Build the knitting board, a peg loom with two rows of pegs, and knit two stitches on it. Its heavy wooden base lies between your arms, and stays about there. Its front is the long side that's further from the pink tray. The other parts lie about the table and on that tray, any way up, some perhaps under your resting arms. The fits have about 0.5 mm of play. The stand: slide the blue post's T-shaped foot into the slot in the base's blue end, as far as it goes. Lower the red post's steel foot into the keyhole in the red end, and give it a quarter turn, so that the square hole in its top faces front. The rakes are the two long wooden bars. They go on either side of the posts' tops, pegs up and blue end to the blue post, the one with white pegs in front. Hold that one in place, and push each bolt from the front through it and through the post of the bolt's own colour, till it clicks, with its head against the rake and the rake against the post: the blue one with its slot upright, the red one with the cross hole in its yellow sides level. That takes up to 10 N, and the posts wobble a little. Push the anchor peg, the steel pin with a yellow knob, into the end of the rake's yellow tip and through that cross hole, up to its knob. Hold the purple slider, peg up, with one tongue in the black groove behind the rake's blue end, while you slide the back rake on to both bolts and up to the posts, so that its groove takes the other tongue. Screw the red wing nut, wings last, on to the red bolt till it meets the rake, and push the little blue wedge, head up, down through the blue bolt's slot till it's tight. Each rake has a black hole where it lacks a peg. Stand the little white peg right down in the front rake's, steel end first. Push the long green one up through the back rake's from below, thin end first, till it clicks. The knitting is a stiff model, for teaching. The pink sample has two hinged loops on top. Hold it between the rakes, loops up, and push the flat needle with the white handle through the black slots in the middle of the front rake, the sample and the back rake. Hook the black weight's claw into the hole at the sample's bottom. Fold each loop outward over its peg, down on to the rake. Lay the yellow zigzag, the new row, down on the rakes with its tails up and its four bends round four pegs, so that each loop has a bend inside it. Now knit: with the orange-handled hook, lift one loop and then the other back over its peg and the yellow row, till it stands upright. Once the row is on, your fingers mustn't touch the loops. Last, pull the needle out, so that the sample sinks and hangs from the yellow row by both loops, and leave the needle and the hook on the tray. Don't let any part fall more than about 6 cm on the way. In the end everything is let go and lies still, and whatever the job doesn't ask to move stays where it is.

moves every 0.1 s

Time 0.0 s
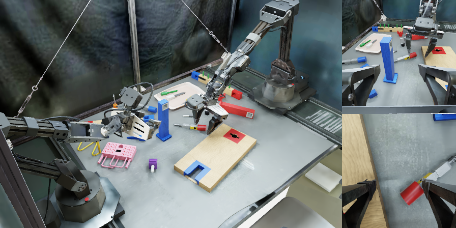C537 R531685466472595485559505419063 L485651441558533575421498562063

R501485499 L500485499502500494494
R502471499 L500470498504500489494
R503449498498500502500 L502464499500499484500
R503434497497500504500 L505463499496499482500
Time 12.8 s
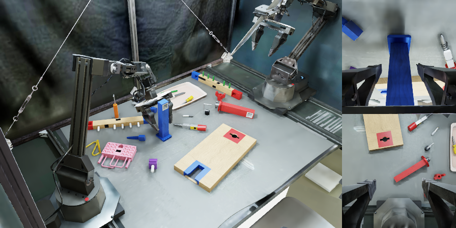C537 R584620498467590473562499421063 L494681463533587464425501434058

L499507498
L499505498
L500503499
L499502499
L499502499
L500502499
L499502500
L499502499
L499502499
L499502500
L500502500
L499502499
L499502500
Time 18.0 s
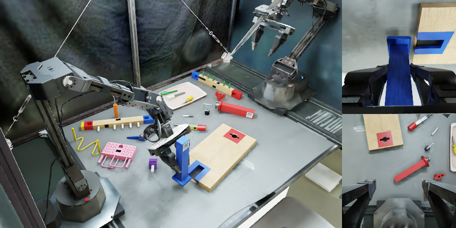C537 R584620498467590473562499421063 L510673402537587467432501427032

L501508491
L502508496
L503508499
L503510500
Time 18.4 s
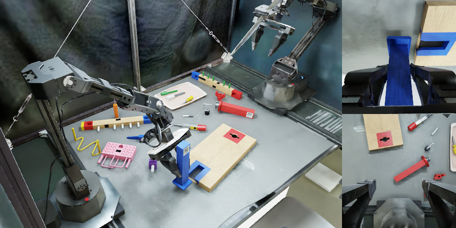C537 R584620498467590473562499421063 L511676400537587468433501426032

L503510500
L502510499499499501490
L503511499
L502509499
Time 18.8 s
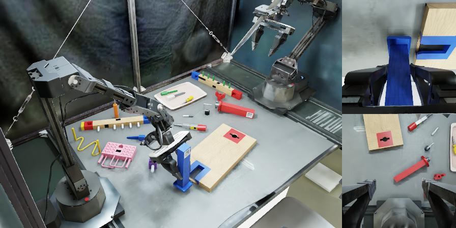C537 R584620498467590473562499421063 L512679401538587468434501425032

L502505499
L501503499
L501503498
L500503499
L500503499
L500503498
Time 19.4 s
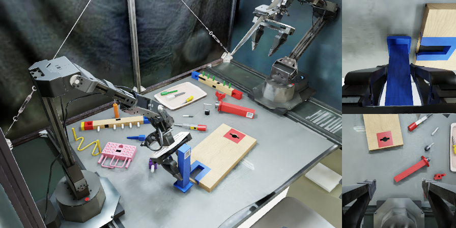C537 R584620498467590473562499421063 L512679401538587468434501425032

L501502499
L501502499
L501502499
L500502499
L500502499
L501502499
L501502499
L501502499
L502503501
L504504503
L506503506
L507502507
L506500505
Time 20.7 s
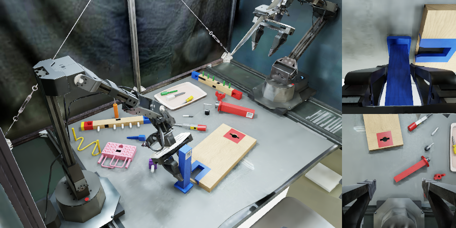C537 R584620498467590473562499421063 L512680401537587468433500426032

L504500504
L504499504
L504499503
L504499503
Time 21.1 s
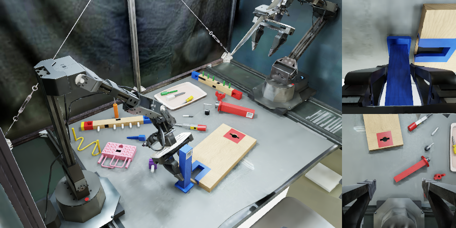C537 R584620498467590473562499421063 L513680401537587468433501426032

L503499503
L502500502
L502500502
L502500502
L502500502
L502500502
L502500503
L502500502
L501499502
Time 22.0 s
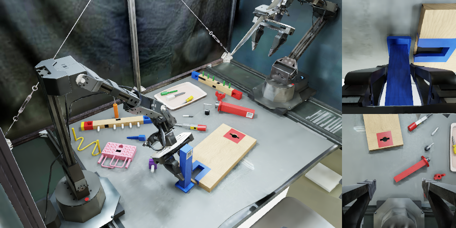C537 R584620498467590473562499421063 L513680402537587467433500426032

L502499502
L501500502
L501499502
L501499501
L503499504501499500490
L505500506
L505499506
L503500504
L502500502
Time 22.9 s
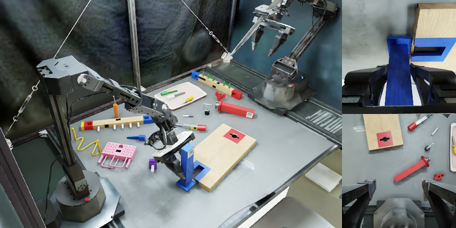C537 R584620498467590473562499421063 L514680403537587468433501426032

L502500502
hold
L501500502
L501500502
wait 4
L503499504
L504499506500499499490
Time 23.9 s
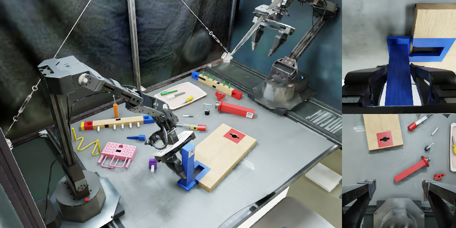C537 R584620498467590473562499421063 L515680404537587468434501425032

L505499508
L504499506
L505499505
L506499506
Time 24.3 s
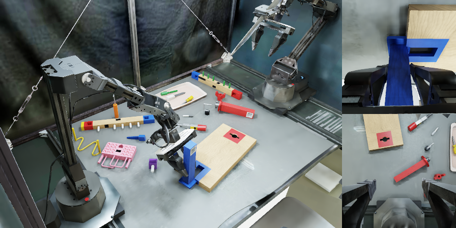C537 R584620498467590473562499421063 L516680406538587469434501425032

L505499506
L503499505
L502499504
L500499502
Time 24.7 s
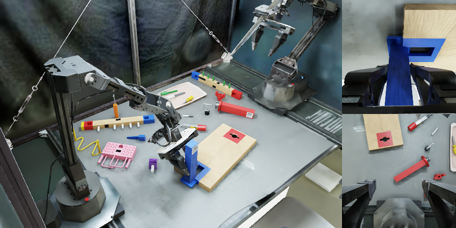C537 R584620498467590473562499421063 L517680407538587468434501425032

L500499502
L500499502
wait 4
L502499504
L506498508501499499490
L505499508
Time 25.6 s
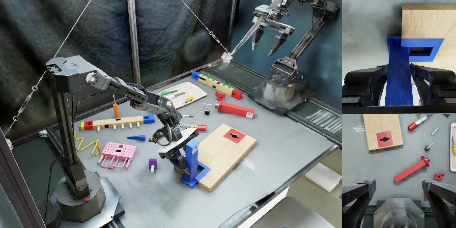C537 R584620498467590473562499421063 L518680407538587468434501425032

L506498509
L506499509
L506498509
L506499509502499499490
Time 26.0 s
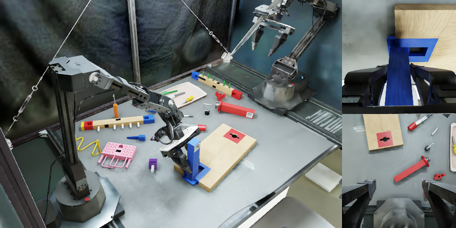C537 R584620498467590473562499421063 L519680409538587469434502425032

L507498510
L507498510
L506498509
L504498507
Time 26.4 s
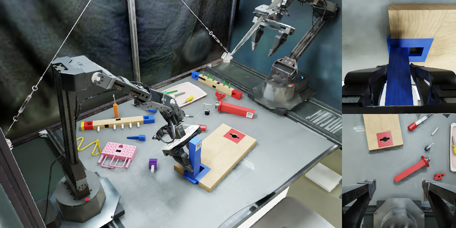C537 R584620498467590473562499421063 L520680410538587469434502425032

L503498506
L503498505
L503498505
L503498505
L503498506
L503498505
L503498504
L503498504
L502498505
L502498504
L502498504
L505498507
L507499510
L509498512
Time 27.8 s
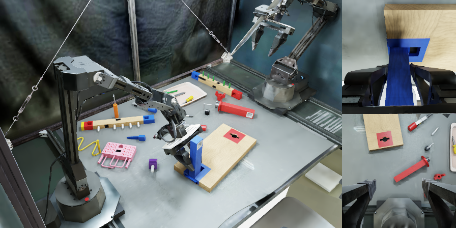C537 R584620498467590473562499421063 L522680412538587469434502425032

L509498512
L509499512
L508498511
L506498508
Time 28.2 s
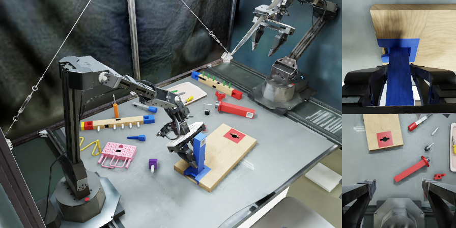C537 R584620498467590473562499421063 L524680415538587469434503425032

L503498507
L504497508501498498490
L504497508502498498490
L505497510502497498490
L505497510502497498490
L505497510502497497490
L504497509502497498490
L504497509502497498490
L504497507502498498490
L503499505
L503499505
L503498505
L503499506
L503499505
L503498505
L503498505
L503499505
L503498506
L503498505
L503499505
L503499506
L503499505
L503498505
L503498506
L503498506
L503499506
L503498506
L501499503501499499490
L500500500
hold
L500499501501499499517
